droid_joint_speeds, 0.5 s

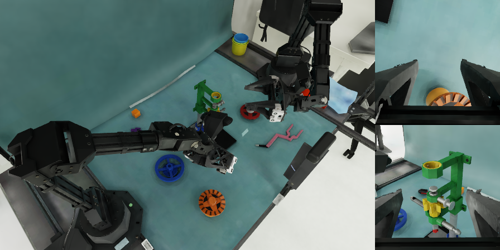R joints 40 12 21 -89 90 123, -80 -52 264, 77 64 0, 64 -77 0, 65. L joints -19 -9 37 -5 38 -33, -131 127 124, -19 -38 -91, -92 -24 30, 45. Camera -332 450 824, 43 -42 -80, -69 -72 0

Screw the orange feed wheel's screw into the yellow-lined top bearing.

[0.11, 0.18, 0.25, -0.20, 0.21, 0.40, 0.00, -0.35, 0.11, -0.27, 0.13, 0.66, -0.53, 0.33]
